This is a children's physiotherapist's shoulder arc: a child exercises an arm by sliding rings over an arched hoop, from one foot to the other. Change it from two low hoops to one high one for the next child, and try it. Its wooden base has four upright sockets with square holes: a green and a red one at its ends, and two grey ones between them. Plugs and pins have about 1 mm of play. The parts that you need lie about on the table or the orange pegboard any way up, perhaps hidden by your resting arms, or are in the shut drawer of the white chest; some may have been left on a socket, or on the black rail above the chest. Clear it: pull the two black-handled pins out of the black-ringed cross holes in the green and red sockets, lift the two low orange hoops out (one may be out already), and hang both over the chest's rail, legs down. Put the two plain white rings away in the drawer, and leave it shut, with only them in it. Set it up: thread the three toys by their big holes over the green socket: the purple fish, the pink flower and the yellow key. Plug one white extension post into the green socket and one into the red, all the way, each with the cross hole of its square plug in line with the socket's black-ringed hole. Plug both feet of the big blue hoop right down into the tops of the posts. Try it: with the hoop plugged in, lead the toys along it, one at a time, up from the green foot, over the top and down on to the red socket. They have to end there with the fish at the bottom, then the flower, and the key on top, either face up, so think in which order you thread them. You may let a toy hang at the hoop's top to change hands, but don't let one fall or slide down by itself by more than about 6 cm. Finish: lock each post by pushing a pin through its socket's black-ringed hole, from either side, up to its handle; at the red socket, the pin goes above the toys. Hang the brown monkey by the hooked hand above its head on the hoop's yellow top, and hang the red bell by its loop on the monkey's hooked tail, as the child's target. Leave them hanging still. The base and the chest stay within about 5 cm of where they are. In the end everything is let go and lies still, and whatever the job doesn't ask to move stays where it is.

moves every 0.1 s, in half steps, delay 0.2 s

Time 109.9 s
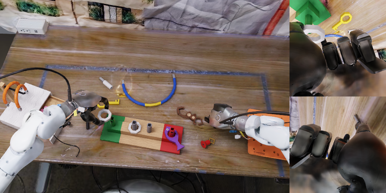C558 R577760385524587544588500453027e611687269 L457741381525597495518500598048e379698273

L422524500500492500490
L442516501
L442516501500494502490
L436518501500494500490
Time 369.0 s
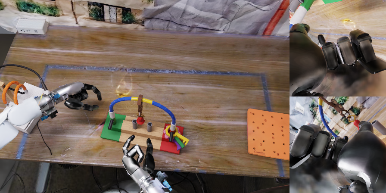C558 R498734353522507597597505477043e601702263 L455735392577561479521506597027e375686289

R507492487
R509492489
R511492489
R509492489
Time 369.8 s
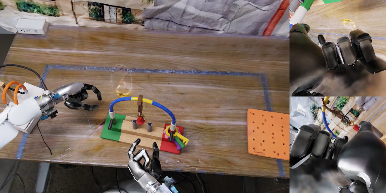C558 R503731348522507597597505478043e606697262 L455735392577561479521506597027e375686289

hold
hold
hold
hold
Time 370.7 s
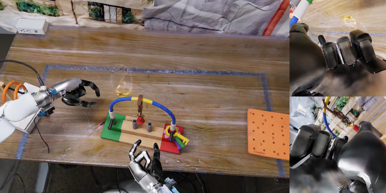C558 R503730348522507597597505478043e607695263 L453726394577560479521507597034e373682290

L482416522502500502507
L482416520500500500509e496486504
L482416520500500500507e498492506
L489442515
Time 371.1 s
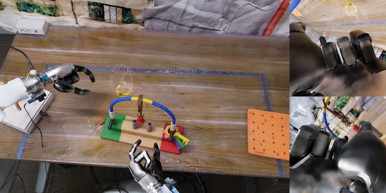C558 R503730348522507597597505478043e607695263 L449710398576561478522508597044e371677291

L497476508
L500498500
hold
hold
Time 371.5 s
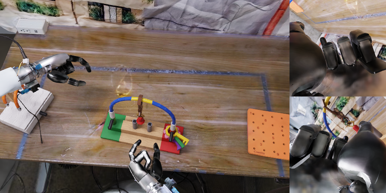C558 R503730348522507597597505478043e607695263 L448703400577561479521507597047e371676292

hold
hold
hold
hold
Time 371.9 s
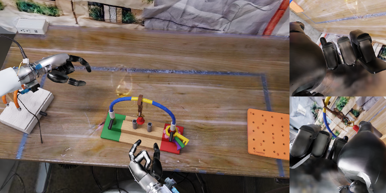C558 R503730348522507597597505478043e607695263 L448703400577561479521507597047e371676292

hold
hold
hold
hold
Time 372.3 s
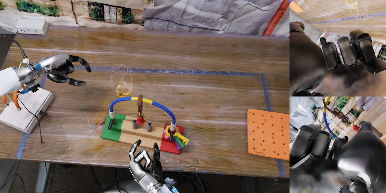C558 R503730348522507597597505478043e607695263 L448703400577561479521507597047e371676292

hold
hold
hold
hold
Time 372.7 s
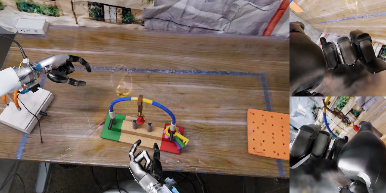C558 R503730348522507597597505478043e607695263 L448703400577561479521507597047e371676292

done
